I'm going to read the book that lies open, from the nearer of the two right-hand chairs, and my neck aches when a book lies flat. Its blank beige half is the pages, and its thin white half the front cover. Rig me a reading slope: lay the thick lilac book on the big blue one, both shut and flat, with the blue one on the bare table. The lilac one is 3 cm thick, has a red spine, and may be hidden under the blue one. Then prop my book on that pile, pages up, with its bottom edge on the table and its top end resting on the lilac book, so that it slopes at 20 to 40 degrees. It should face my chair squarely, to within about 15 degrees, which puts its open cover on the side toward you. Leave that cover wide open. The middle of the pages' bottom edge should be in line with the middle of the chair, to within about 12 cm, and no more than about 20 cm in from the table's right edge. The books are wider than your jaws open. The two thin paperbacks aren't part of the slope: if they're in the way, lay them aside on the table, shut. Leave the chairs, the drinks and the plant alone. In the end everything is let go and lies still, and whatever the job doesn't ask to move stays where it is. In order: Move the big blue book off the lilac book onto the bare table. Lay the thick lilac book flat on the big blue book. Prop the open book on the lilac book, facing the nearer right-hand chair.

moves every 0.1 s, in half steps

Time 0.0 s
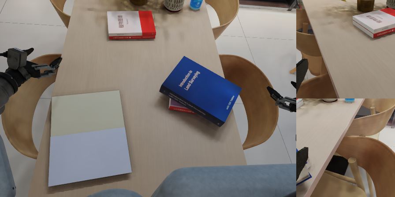C558 R629643363468529590594502533101e650648208 L434645379533527590594495467101e445654232

R496500500496494500500 L518500498496504502500
R490500501492486497500 L537500494494510503500
R483500504487474492493e597438533 L576500489487520509493
R477500503483466490492e625410551 L601504483481526510494e445442490
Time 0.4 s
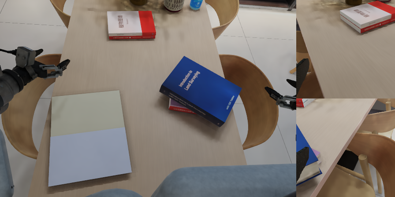C558 R624643363455536582588503547098e662640213 L444645378540534585591495459097e441650232

R477508503480458484488 L625500480478532514490e430422496
R475508503478454481492 L634508477476534519493
R477504507478454479490e605374605 L642506476478536520490
R477500507480454480493e590362611 L639500478480536520493e413360540
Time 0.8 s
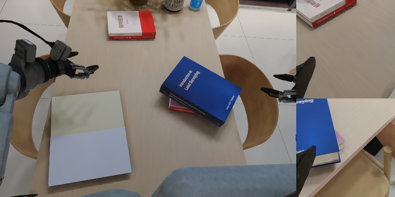C558 R617643363437554556567502574086e684618232 L472645374553552567579496439086e428632236

R477506505480454478489 L636504475479536524490e415332559
R477506507485454476492 L634512471479538526493
R473506507487454474489 L634510473481536526490
R475508507487454472493 L638506476481538528493e483340627
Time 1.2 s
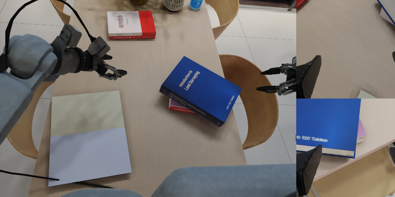C558 R610644362433570525537502593075e693593258 L496646370559565548565497424075e417607250

R475506507491454473490 L653506469480542534490e502308655
R475508507493454471493 L667508463477548542493e531262685
R477518507495458473492 L670516459478550550493e557246704
R477524507497460475495 L660526458479552560495e588226712
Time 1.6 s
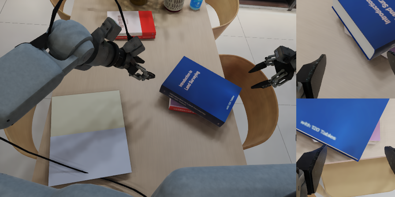C558 R604646363444583501505501600065e688573280 L523645366565570530547494412065e419593270

R486528502498472482500 L611534465485542561500e596240678
R492526503499482488500 L559538479491530559500e597270634
R498516502499492494500 L502530496497514546500e572336571
R500508500 L477510509502502520500e530428516
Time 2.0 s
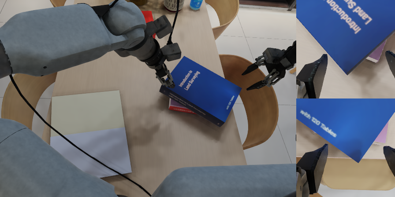C558 R602649364450587495493502600064e683567289 L536649362549586516532499405063e431564292

L485504508
L496502502
hold
hold
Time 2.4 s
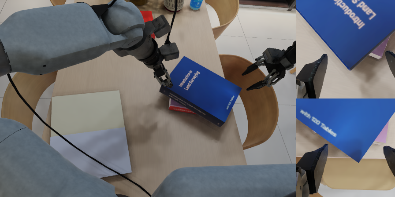C558 R602649364450587495493502600064e683567289 L534650362548586516533499406063e431563292

hold
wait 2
R500514500 L500514502
R500526502 L500528502
R500550500 L498554500e513494514
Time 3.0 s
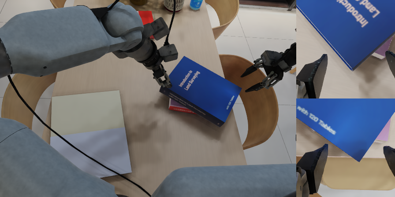C558 R602653364450587495493502600064e683568290 L534653363549586517533500406063e432564292

R500564502 L500568498e516492520
R500566498 L495570495
R500556498 L498560496
R492540497 L506546497
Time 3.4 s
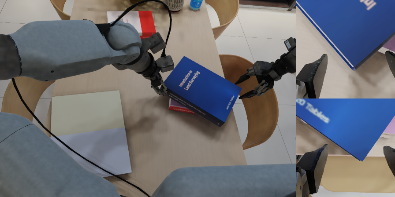C558 R602665364451587495494502600064e682570293 L534665363548586517533499406063e434564296

R486528496 L514532500e525482525
R479510493 L520516500e531470526
R473500491 L516506502
R475494491 L518496500
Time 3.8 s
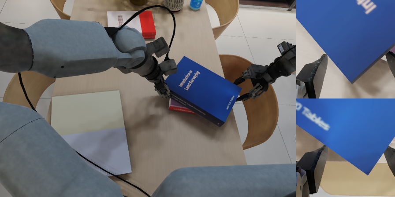C558 R599668363451587495494503600064e681570295 L537668363548586516534499406063e438561300

R477492491 L521490494
R475488491 L527486493e525468511
R469484490 L533482492e529460511
R471468491501496506500 L529466491502506498500
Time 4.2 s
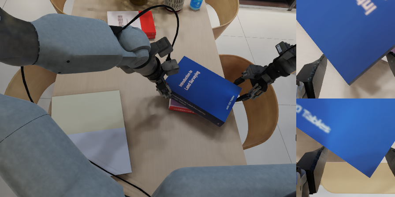C558 R599668363453588495495503600064e681570294 L537668363545588517536499407064e441556301

R473452491501496506500 L529450491502506496500
R474442495501496506500 L529442493503506494500
R474442501503496506500 L529444495503504492500e514460487
R475458503503498506500 L529458493503504492500e515466492
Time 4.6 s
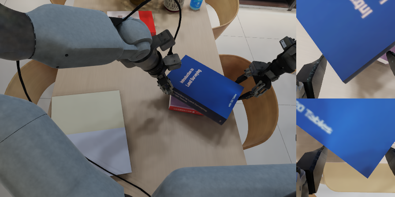C558 R599662361453588494495504600065e682568293 L538661364545588517536500407065e442551299

R476470501503498506500 L527476493502506496500
R476476499503496506500 L527486489500506496500
R476476499503496506500 L527486489499506494500
R476478501503496506500 L527484489501506494500
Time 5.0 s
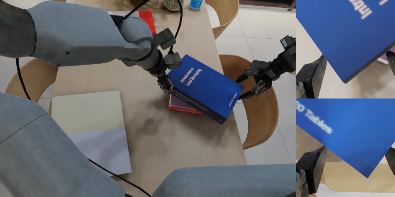C558 R599662361453588494495504600065e681568293 L538660364545588517535500406065e443549298

R476478501503496506500 L527484489501506494500
R476478501503496506500 L529484489501506494500
R476478501503496506500 L529484491501504494500
R471472503503496506500 L523478493501504494500
R463466506503496506500 L523472493501504494500
R446464516503494506500 L510470499501502494500
R431462522503492508500 L500470504501500494500e504474484
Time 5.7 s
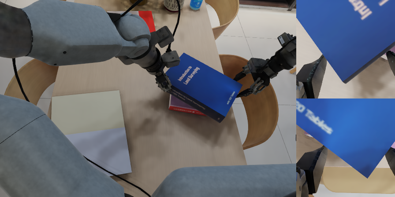C558 R596660363454588494493504600065e679567296 L534659365544588518537500407065e442549297

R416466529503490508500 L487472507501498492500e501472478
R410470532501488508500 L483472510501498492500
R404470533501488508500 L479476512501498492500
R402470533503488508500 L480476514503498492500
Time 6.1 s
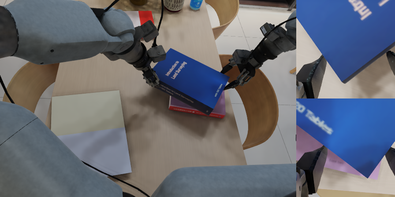C558 R584660370455589491488504599065e670564308 L523659368542589520543501410065e440546292

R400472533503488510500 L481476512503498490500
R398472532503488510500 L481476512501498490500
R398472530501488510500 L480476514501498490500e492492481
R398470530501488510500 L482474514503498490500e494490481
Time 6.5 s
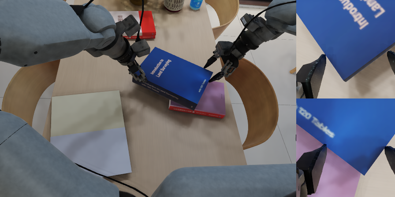C558 R569658377454588489482503598066e658563319 L514656372543587523547500412065e437547288

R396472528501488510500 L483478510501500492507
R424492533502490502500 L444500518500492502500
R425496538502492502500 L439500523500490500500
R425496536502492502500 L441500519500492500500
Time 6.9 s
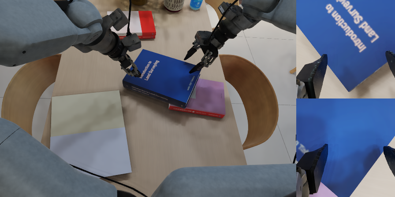C558 R552656383453587485474502597064e644564328 L505655375544586525550499413063e435547284

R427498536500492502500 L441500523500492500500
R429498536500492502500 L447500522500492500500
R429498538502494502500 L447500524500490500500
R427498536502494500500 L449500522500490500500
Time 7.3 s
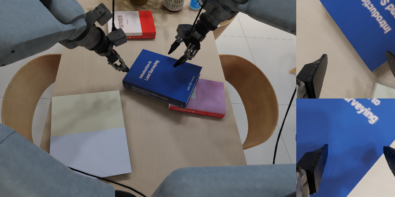C558 R538656389454587482469502595064e629567335 L494655379543586527555499417063e433548283

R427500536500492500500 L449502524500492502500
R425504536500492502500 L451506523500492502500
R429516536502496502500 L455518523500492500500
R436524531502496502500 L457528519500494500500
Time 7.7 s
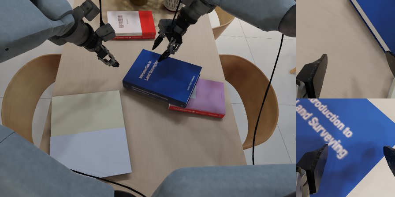C558 R523659395455587480463502593064e611573340 L485656384541586530560500420063e432550283

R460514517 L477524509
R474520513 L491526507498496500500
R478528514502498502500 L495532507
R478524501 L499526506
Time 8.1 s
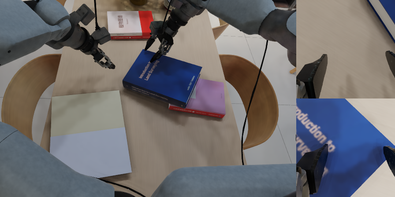C558 R517664398454587480462501592064e603579341 L482662386540586531562499421063e432552285

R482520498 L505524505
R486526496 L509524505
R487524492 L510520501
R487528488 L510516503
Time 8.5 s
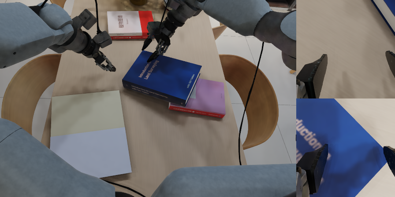C558 R515665399453586481462500593064e600581341 L483666387540586531562499421063e433554287

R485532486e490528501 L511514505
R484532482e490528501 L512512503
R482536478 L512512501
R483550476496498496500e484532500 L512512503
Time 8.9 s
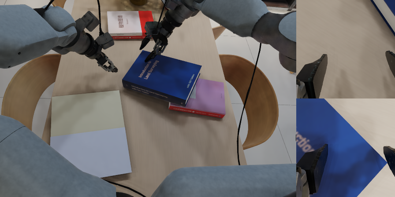C558 R512664399452586482463499593064e600582341 L485668387540586531562499421063e433555289

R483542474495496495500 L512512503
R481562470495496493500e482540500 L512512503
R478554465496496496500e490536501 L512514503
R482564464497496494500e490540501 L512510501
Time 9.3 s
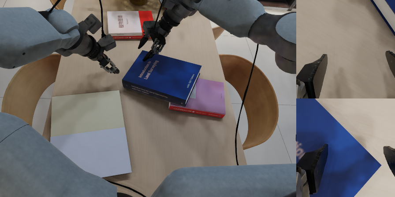C558 R510665401452586483464498593064e598583341 L486671388540586531562499421063e434556291

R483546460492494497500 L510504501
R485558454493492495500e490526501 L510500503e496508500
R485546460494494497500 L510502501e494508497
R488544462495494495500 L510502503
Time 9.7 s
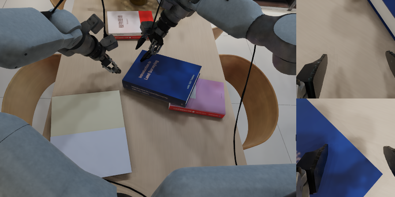C558 R508665400452586483464498593064e597584341 L488671389540586531561499421063e434557291

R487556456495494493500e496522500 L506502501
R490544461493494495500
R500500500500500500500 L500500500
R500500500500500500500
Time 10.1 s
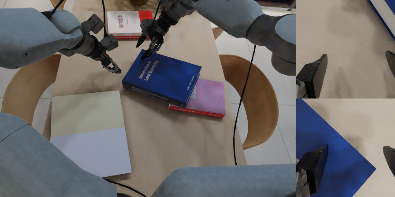C558 R509664402452586485465497594063e597585341 L488671389540586531561499421063e434557292

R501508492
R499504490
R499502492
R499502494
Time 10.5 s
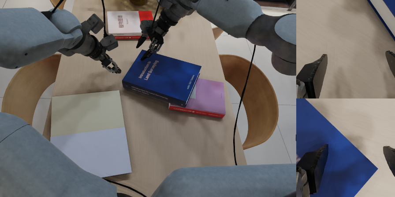C558 R509665401453587484465498593063e598584341 L488671389540586531561499421063e434557291

R498502496
R500502496
R505488495 L502494498
R509470493 L502488496
R519452492500502498500 L507478493500502498500
R525438493 L507472491
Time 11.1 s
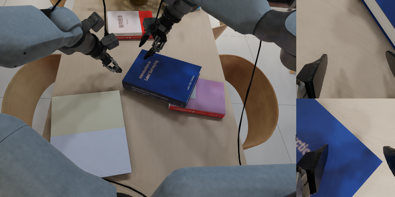C558 R512659399454588484465499594063e602580341 L489668388541586530561499421063e434556290

R534440488500502500500 L508474487500504496500
R542450483498502498500 L510476483500504496500
R559466477496504496500 L512480479501504494500
R572474472496506496500 L517480474501506494500
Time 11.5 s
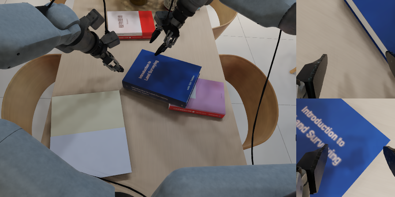C558 R523651396456588484468502595063e615572339 L491663384544585529558497419063e432555287

R595488465498506496500 L520484466501508492500
R610494456497506494500 L525486461499510490500
R618498451497508492500 L525494459499512490500
R616496451497508492500 L527496461499512492500e480518480
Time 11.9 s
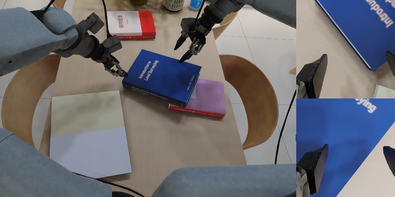C558 R547651388460590485475505597063e636566333 L496661377552582525551493414063e429556283

R608496454497508494500 L525498461497510492500e482520482
R597496459497506494500 L526498465497508490500
R568496470498504496500e546474465 L517500474499506494500
R544494481500504498500e527474473 L512500481
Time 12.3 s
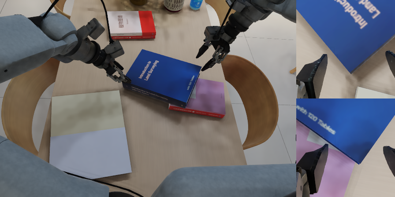C558 R565650381463592484480508598063e650562325 L500661371557580521546490412063e427558280

R521496492 L507500491
R506496501
R496496502
R496496502
R498496502
R498496502
R498496502
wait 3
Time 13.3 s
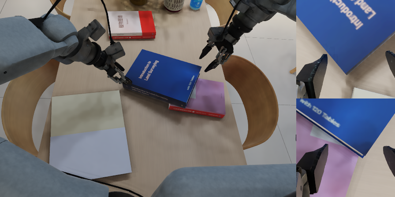C558 R567650380463592485480508598063e651561323 L500661370557580520546490412063e427558280

R500512502 L500512502500502498500
R500524504 L500524502
R502546502 L496546502
R504560502500502498500 L498558502
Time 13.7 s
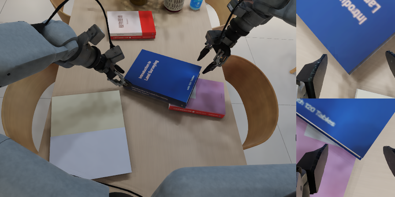C558 R566656381463592486481507598063e651563324 L500667371558579521545490411063e427560282

R504560500 L498560500
R500550496 L500552498
R493534493 L508532501e500524516
R487524490 L515518506e502520516
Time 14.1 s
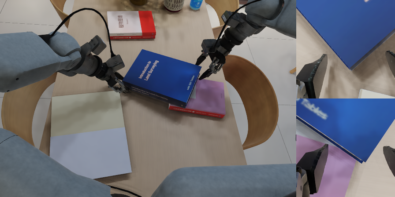C558 R565664381463592486481507598063e650567326 L501676370558579520545489412063e428564286

R481514490 L523502511
R479508488 L521496507
R481500490 L522492503
R481498490 L524490501
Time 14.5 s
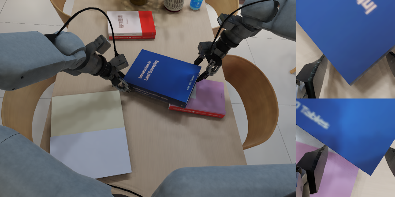C558 R564666380464592486482508598063e649567327 L503676372557580520546489412064e428564287

R477498487 L528486499
R472496485 L534482500
R468496482 L540478499500504496500
R464494480 L547474497501506494500
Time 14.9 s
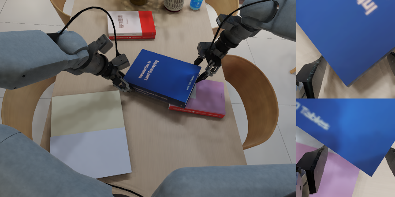C558 R563666380465593487484507598064e649567327 L503676372554581520548490413065e429564288

R464488482500496504500 L546468499501506492500
R463482486499494506500 L546462501503506492500
R461474485499494506500e483482504 L548454504503508492500e500500500
R463468488497494506500e484478502 L550446506503508490500e500500498
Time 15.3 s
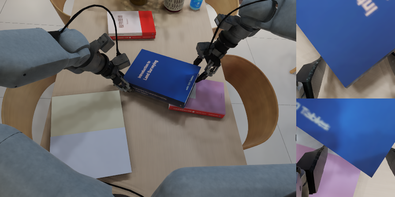C558 R563665379466593487484508598064e648565327 L503675372553583519549489413066e429564288

R465464490499496508500 L551442508505508489500
R463464488499496508500 L550442506505508489500
R465472486497496508500 L550446504505508489500
R465478486497496508500 L552452504505508489500
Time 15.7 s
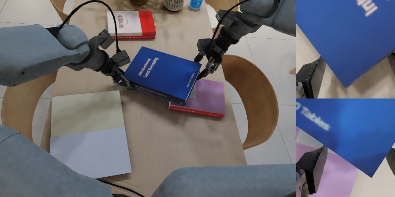C558 R563662380466593487484507598065e648563326 L503673372553583519549489413066e429563287

R465482486499496508500 L552458502505508489500
R466484484499496508500 L550458502505508489500
R466484484497496508500 L550458502505508489500
R466482484497496508500 L552458502505508489500
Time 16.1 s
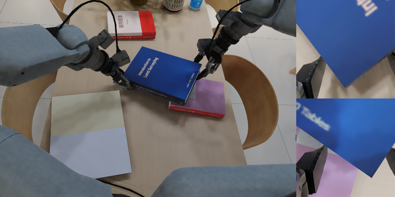C558 R563662380466593488484507598065e648563326 L503673372553583520549489413066e428563287

R465482486497496508500 L552458502505508489500
R465484486499496508500 L550458502505508491500
R465484486499496508500 L550458502505508491500
R466484484497494508500 L552458502505508489500
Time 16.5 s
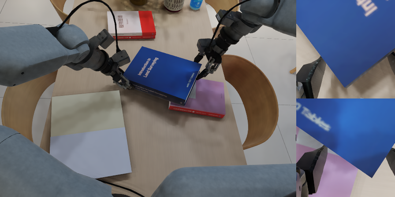C558 R563662380466593488484507598065e648563326 L503673372553583520549489413066e428563287

R466482484497494508500 L552460502505508489500
R465484486499496508500 L552460502505508489500
R465484486499496508500 L552460502505508489500
R466484484499496506500 L552460502505508489500
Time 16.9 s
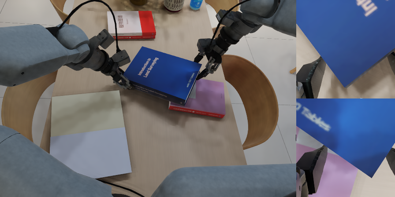C558 R563662380466593488484507598065e648563326 L503673372553583520549489413066e428563287

R466482484497496506500 L552460502505508489500
R466482484497494508500 L552460502505508489500
R465484486499494508500 L552460502505508489500
R465484486499496508500 L552460502505508489500
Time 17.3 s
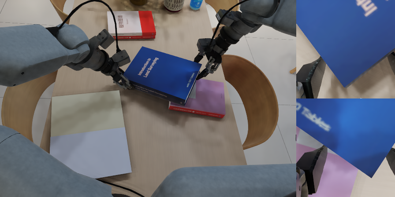C558 R563662380466593487484507598065e648563327 L503673372553583520549489413066e428563287

R466484484499496508500 L552460502505508489500
R459484489497494508500 L546460505505508489500
R452484494497494508500 L539460509505506489500
R441484501499492508500 L529458513505504491500
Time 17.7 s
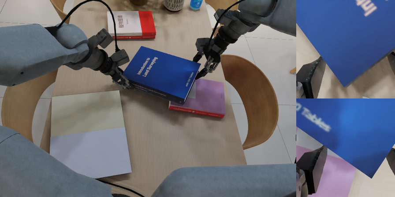C558 R561662381467593487483508598065e646564328 L502673373552583520550490414066e428563287

R435482505499492510500 L524460517505504491500
R429482508499492510500 L518460520505504491500
R427482508499492510500 L516460520505504491500
R425482507499490510500 L514462520505504491500
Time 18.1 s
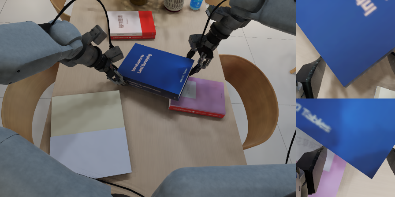C558 R555663386467593487480507598065e639565331 L496672376551583522552490415066e428564286

R425482507497490512500 L514460520505504491500
R425484505497492512500 L514462522505504491500
R425486505499492512500 L514462522505504493500e496508498
R423486503499492512500 L514464520505504493500e495510495
